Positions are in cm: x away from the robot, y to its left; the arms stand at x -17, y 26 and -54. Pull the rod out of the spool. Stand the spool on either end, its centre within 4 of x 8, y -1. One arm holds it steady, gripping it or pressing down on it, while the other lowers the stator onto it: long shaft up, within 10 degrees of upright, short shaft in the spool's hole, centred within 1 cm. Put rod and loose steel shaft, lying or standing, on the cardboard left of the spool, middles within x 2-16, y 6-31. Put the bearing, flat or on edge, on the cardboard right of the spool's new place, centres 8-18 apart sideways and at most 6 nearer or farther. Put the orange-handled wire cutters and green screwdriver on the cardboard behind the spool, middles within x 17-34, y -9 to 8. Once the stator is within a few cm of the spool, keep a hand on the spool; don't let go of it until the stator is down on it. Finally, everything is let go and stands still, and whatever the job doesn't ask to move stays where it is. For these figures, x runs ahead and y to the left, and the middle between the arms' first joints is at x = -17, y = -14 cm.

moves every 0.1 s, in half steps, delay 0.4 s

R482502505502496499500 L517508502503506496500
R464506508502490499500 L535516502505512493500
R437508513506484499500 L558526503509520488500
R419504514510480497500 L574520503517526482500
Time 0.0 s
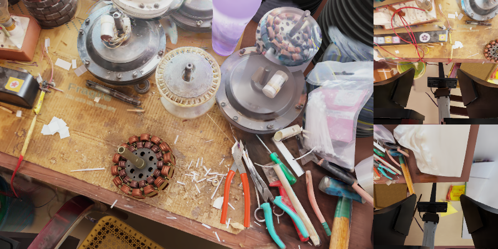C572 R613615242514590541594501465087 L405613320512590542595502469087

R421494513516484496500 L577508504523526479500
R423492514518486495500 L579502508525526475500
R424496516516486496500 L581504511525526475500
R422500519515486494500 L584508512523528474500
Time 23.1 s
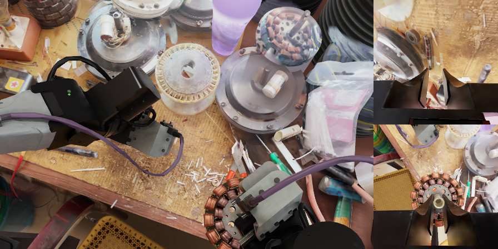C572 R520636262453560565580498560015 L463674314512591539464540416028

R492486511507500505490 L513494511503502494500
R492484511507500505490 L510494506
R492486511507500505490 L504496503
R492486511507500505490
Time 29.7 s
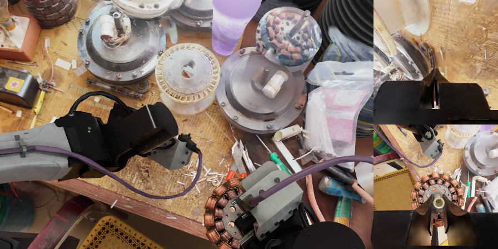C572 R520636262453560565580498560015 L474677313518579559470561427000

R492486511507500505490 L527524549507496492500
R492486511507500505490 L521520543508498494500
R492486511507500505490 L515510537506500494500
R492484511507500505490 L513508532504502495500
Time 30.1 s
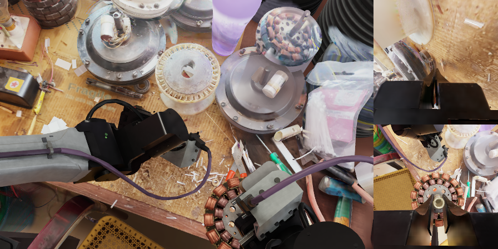C572 R520636262453560565580498560015 L477681316518575564474566430000

R492486511507500505490 L506510524
R491486509506500506490 L501510520
R491486509507500505490 L501512511
R492486511507500505490 L499512503
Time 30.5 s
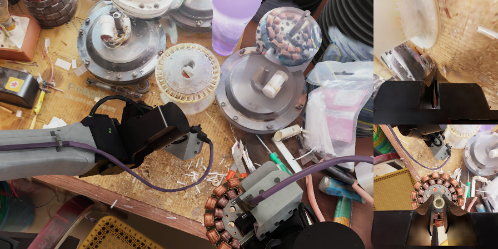C572 R520636262453560565580498560015 L477683319518574565477568430000

R492484511507500505490 L498508501
R492484511507500505490 L500504500
R492486511507500505490 L501498502504502495500
R492486511507500505490 L504492503505502493500
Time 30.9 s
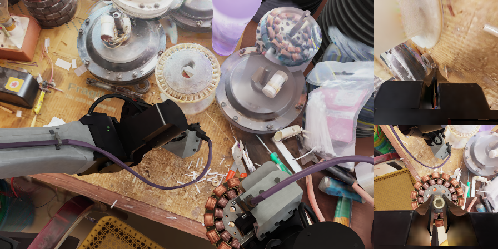C572 R520636262453560565580498560015 L477684320518573566477568430000

R492484511507500505490 L504488503505502493500
R491484509506500506490 L506484503504502491500
R492484511506500506490 L510482506504502491500
R492486511507500505490 L513484507504502491500
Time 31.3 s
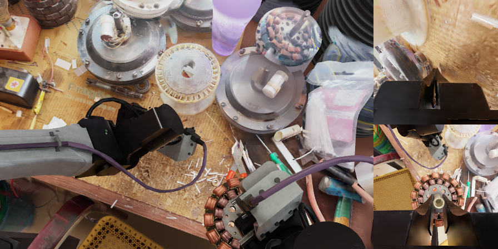C572 R520636262453560565580498560015 L474686319516575565476567429000

R491486509507500505490 L518478504505502493500
R491484509507500505490 L522472499505502493500
R492484511507500505490 L516456491502504495500
R492486511507500505490 L507440487500504496500
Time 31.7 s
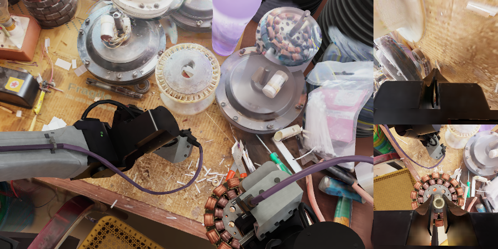C572 R520636262453560565580498560015 L472686318516574565476567429000

R492486511507500505490 L491438496488508499514
R492486511507500505490 L481446503479514502511
R492484511507500505490 L480464506472518508517
R492484511507500505490 L484476509471520509508
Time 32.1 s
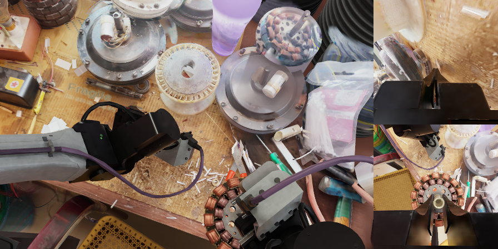C572 R520636262453560565580498560015 L473684317517574565474567430000

R492484511507500505490 L493482504474522507506
R492486511507500505490 L500486500478522505500
R492484511507500505490 L504482500479520502507
R492486511507500505490 L506478503480518501507
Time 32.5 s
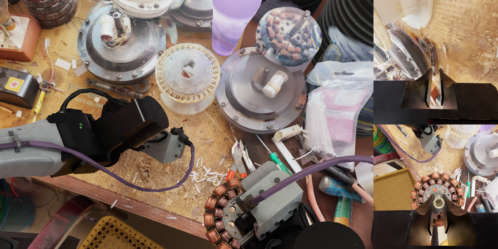C572 R520636262453560565580498560015 L469677316517579559471561426016

R492486511507500505490 L504474507482518501500
R492484511506500506490 L506476506486516499500
R491484509506500506490 L509480504489514497500
R491484509507500505490 L516482505493512495500
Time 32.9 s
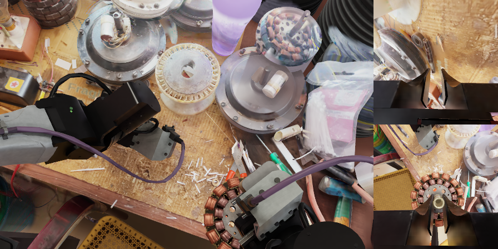C572 R520636262453560565580498560015 L465676316516586549463551422024

R492484511507500505490 L519482506494510494500
R492486511507500505490 L521482509496508493500
R492486511507500505490 L519482510498506492500
R491486509507500505490 L516484509498504492500
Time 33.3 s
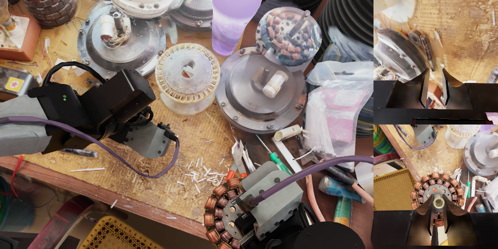C572 R520636262453560565580498560015 L463675316515589543459545421026

R492486511507500505490 L509492504
R492486511507500505490 L505496502
R492484511507500505490
R492484511507500505490
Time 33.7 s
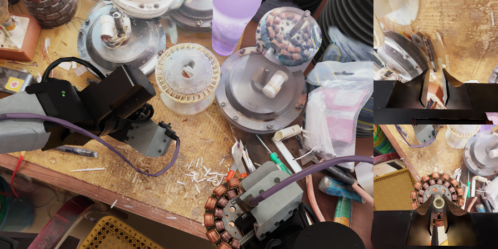C572 R520636262453560565580498560015 L465674317517589541458545421026

R492486511507500505490
R492486511507500505490
R492484511507500505490
R492486511507500505490
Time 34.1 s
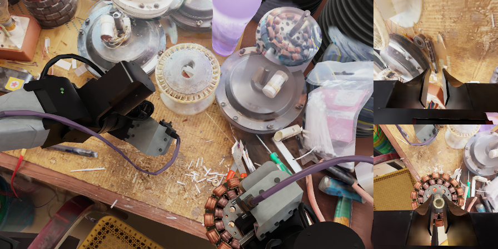C572 R520636262453560565580498560015 L466673317519590540457544421026

R492486511506500506490
R491486509506500506490 L515504499510494497493
R492484511507500505490 L532508496519490492493
R492484511507500505490 L548514497527482488486
R492484511507500505490 L558522498536476483490
R492486511507500505490 L554536503537472485485
R491484509507500505490 L543554509536468487490
R492486511507500505490 L522564520528470494500
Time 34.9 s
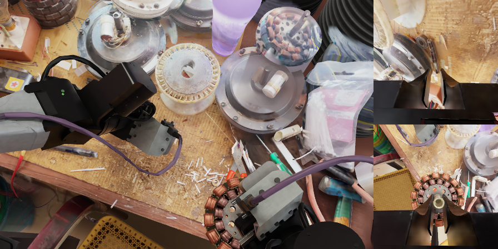C572 R520636262453560565580498560015 L468672317521588543459548422017

R492486511507500505490 L508562528520474496500
R492486511507500505490 L500558530515480499500
R491484509507500505490 L498554526511486499500
R492486511507500505490 L495550521508490502500
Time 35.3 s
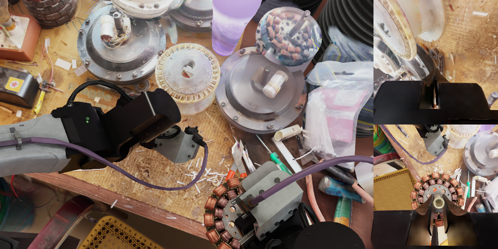C572 R520636262453560565580498560015 L478672316526578557469562428000

R492486511507500505490 L493548520506490503500
R492486511507500505490 L492548518505492504500
R491484509507500505490 L492550518505492504500
R492484511507500505490 L493548517505494504500
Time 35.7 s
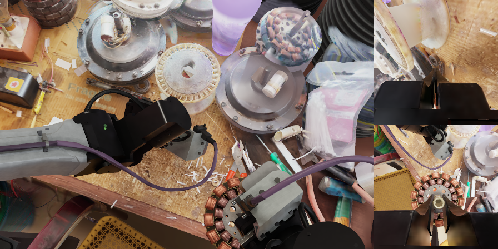C572 R520636262453560565580498560015 L481677319524574563476568430000

R492486511506500506490 L490544515505494504500
R492486511506500506490 L486542512505496504500
R491486509507500505490 L487540509503496505500
R491484509507500505490 L485542506504496507500
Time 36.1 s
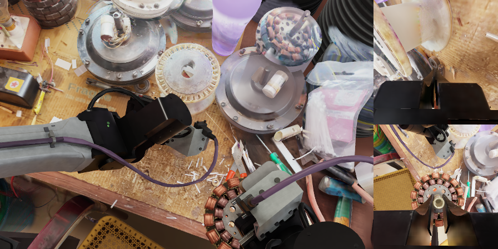C572 R520636262452560565580498560015 L481679321523573564477568430000

R492486511507500505490 L485544501502496508500
R492486511507500505490 L486544499503498510500
R492486511507500505490 L484544500501498511500
R492484511507500505490 L484544500501498511500
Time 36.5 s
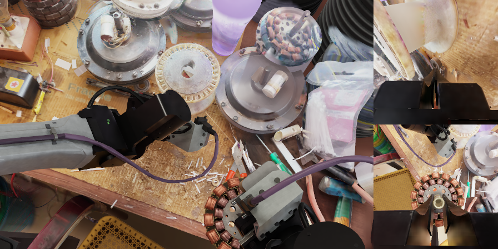C572 R520636262452560565580498560015 L481679323524572565480569431000

R492486511507500505490 L483540498501498511500
R492486511507500505490 L486526499502498508500
R492486511507500505490 L494508501
R492486511507500505490
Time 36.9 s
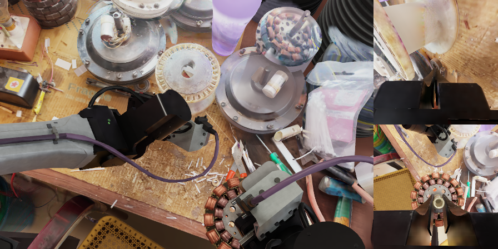C572 R520636262452560565580498560015 L481680323524572565479569431000

R492486511507500505490
R492484511507500505490
R492484511507500505490
R492484511506500506490
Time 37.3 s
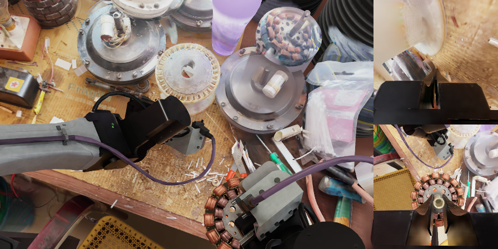C572 R520636262452560565580498560015 L479685323520573566477569431000

R491484509506500506490 L500502496
R490484510507500505490 L499504494
R492484511507500505490 L492506498
R492486511507500505490 L487506500
R492486511507500505490 L485504501
R491484509507500505490 L489498501
R492486511507500505490 L496492505
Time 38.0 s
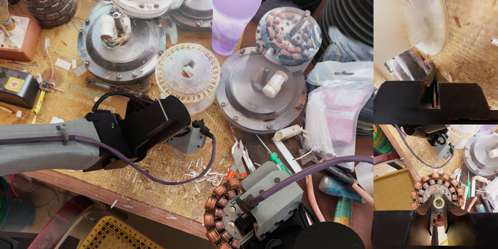C572 R520636262452560565580498560015 L479684323520572566478569431000

R492486511507500505490 L501488506
R492484511507500505490 L500486500
R492484511507500505490 L499486494
R492484511507500505490 L495486491
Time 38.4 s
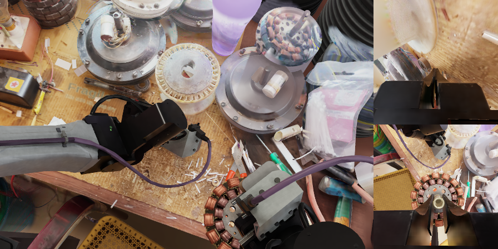C572 R520636262452560565580498560015 L477687322519573566476568431000

R492486511507500505490 L493486488
R492486511507500505490 L488486486
R492486511507500505490 L486486483
R492484511506500506490 L484486479
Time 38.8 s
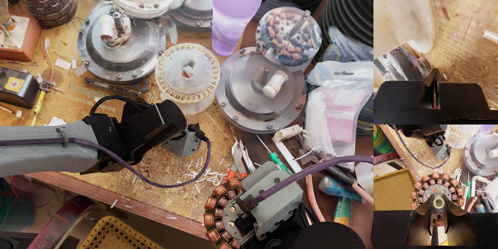C572 R520636262452560565580498560015 L477687322519572566476569432000

R492486511506500506490 L488486477
R492484511507500505490 L489486476
R491484509507500505490 L492486477495500496500
R492486511507500505490 L494486480494500494500
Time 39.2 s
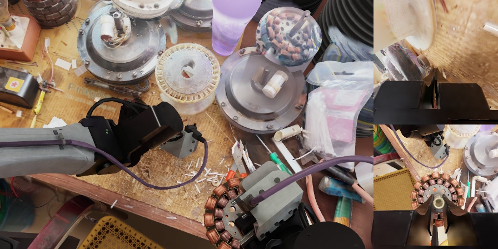C572 R520636262452560565580498560015 L475687322518571568476570433000

R492484511507500505490 L498486483494500494500
R492484511507500505490 L505480484494500494500
R491486509507500505490 L512472484494500494500
R492484511507500505490 L509456479494500494500
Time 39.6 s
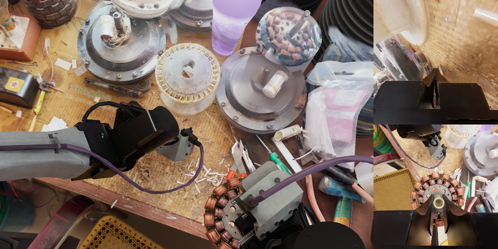C572 R520636262452560565580498560015 L473687320518571568475570433000

R492486511507500505490 L510440476494500494500
R492484511507500505490 L501430481485504497514
R491486509507500505490 L495422491478508496508
R492484511507500505490 L491430496468514499511
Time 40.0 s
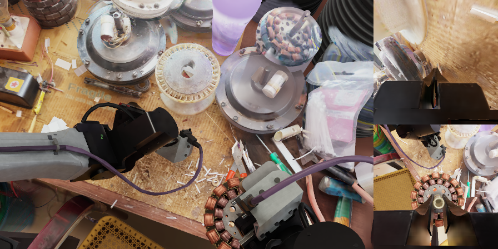C572 R520636262452560565580498560015 L473687320517571568475570433000

R492486511507500505490 L485444497462518505500
R492486511507500505490 L488462495467518506500
R492486511506500506490 L491470487467520506508
R492486511506500506490 L493470483469520505508
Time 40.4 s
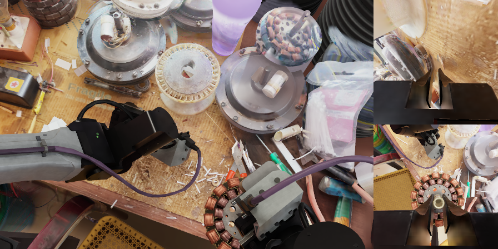C572 R520636262452560565580498560015 L472683317516575564472566431010

R492484511507500505490 L495464487470520503505
R491486509507500505490 L500460491477516499500
R492484511507500505490 L499462489475516500506
R492486511507500505490 L496462488473516501506
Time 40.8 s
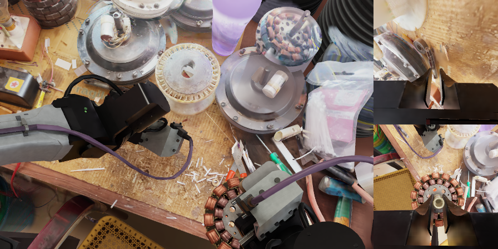C572 R520636262452560565580498560015 L468679319514584552464553423018

R492486511507500505490 L497462490472516499500
R491484509507500505490 L498468488478512498500
R492484511507500505490 L500476484483510498500
R492484511507500505490 L503478480486508496500
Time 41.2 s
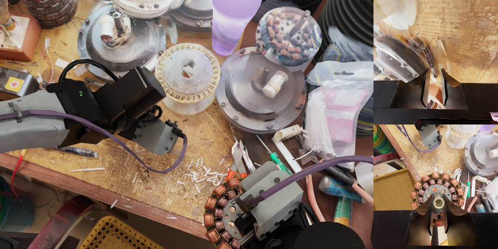C572 R520636262452560565580498560015 L466678319513590542457543421024

R492484511507500505490 L508476485490506494500
R492486511507500505490 L509474488492504493500
R492486511507500505490 L509474488492502493500
R492486511507500505490 L509474491494502492500
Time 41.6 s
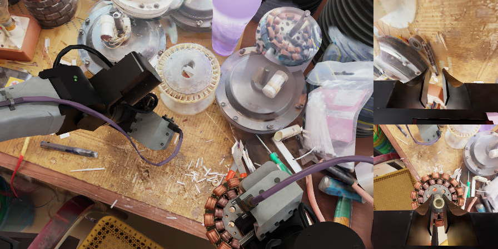C572 R520636262452560565580498560015 L465677320513592536454538420025

R491486509507500505490 L506478494496502493500
R491484509507500505490 L501484497
R492486511506500506490 L501488502
R492484511506500506490 L502494504
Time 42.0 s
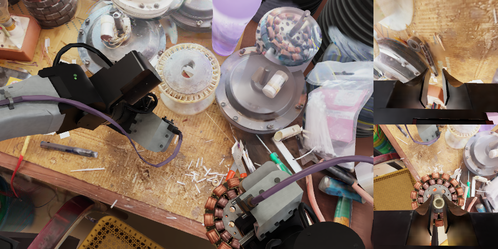C572 R520636262452560565580498560015 L465676318514593533452535419025

R492484511507500505490
R491484509507500505490
R492486511507500505490
R492484511507500505490 L484500509499498489495
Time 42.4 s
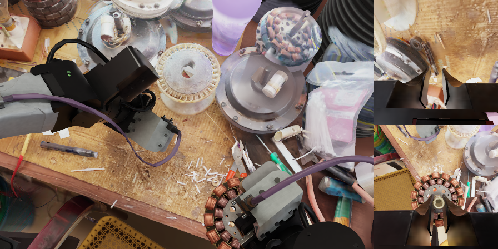C572 R520636262452560565580498560015 L466674317516594531453535419025

R492486511507500505490 L468498517496496480495
R492486511507500505490 L443500524492494468488
R492486511507500505490 L435504526489494458491
R492486511507500505490 L440508528487498450489
R492484511507500505490 L449510527487502446494
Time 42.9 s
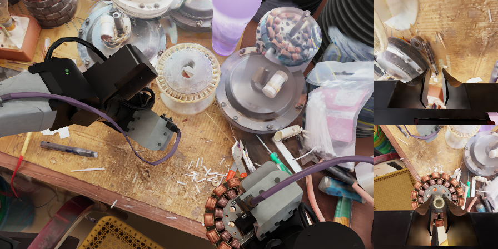C572 R520636262452560565580498560015 L465673318518594531454535419023

R492486511507500505490 L463512529486506444491
R492486511507500505490 L472514529488510443500
R491484509507500505490 L497514515492514456500
R492484511507500505490 L504516512493518458500
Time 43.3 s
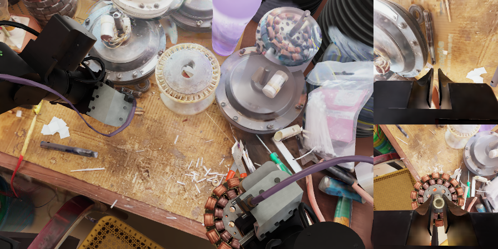C572 R520636262452560565580498560015 L450672324532591528469538413007

R492484511506500506490 L507518512493520458500
R492486511506500506490 L504524512493518461500
R491486509507500505490 L504540512492514468500
R491486509507500505490 L519550501490514473500
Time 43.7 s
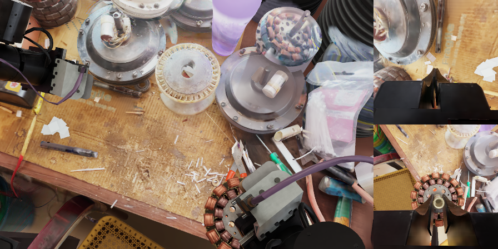C572 R520636262452560565580498560015 L440672330549583524480538410000

R492486511507500505490 L523550497490514478500
R492486511507500505490 L520544494491510482500
R492486511507500505490 L519542492492508489500
R492486511507500505490 L521540489493506490500
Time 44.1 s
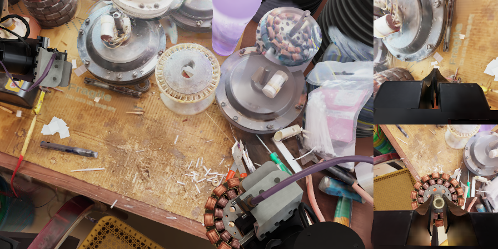C572 R520636262452560565580498560015 L438670335564574522483542411000

R492484511507500505490 L525544487492506493500
R492484511507500505490 L526546486493506495500
R491484509507500505490 L521548484491504496500
R492486511507500505490 L519546481489504497500
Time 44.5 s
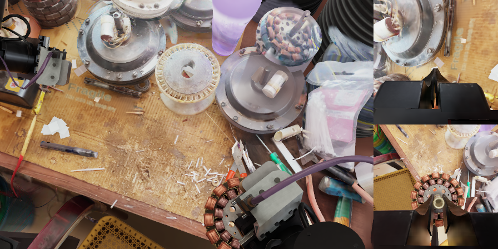C572 R520636262452560565580498560015 L440673336570569518482542411000

R492484511507500505490 L515544478487504498500
R492484511507500505490 L514542479487502498500
R492486511507500505490 L513542477487502498500
R492486511506500506490 L513540477487502498500
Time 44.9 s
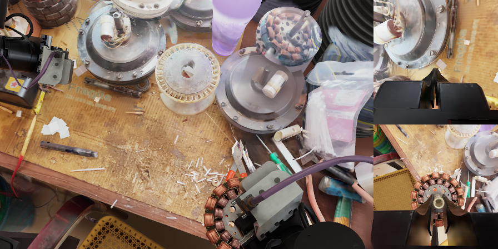C572 R520636262452560565580498560015 L442673338571567519482544412000

R492486511506500506490 L509536479487502498500
R491484509507500505490 L507520487492500498500
R492486511507500505490 L505506497
R492486511507500505490
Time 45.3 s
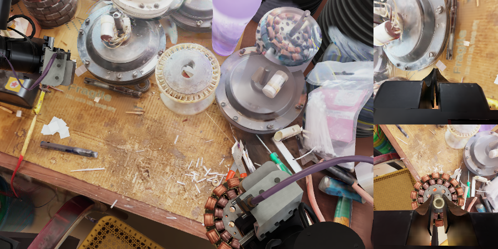C572 R520636262452560565580498560015 L443675337572568518482543412000

R492484511507500505490
R491486509507500505490
R492484511507500505490
R492484511507500505490
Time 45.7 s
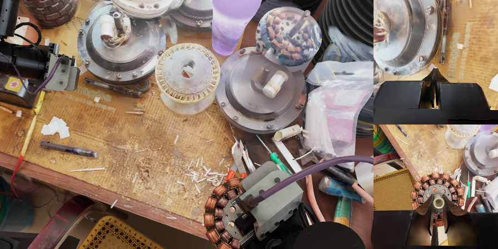C572 R520636262452560565580498560015 L444679335572568515482539410000

R492484511507500505490
R491484509507500505490 L505508497501502497500
R492484511507500505490 L512514496
R492486511507500505490 L516518496500502496500
R492486511507500505490 L519514501
R492484511507500505490 L518510504
R492486511506500506490 L517508507
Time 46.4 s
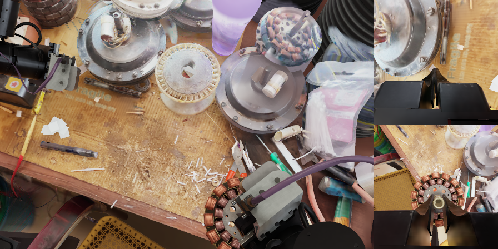C572 R520636262452560565580498560015 L444679335573567515482539410000

R492486511506500506490 L512506505
R491486509507500505490 L505506504
R491486509507500505490 L498502496500496504500
R492484511507500505490 L496502488500494509500
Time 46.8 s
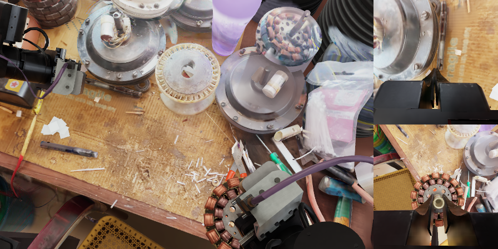C572 R520636262452560565580498560015 L447682334574566514481539410000

R492486511507500505490 L495502482501492511500
R492486511507500505490 L491498484503488514500
R492484511507500505490 L485490490505486518500
R492484511507500505490 L482490487504484520500
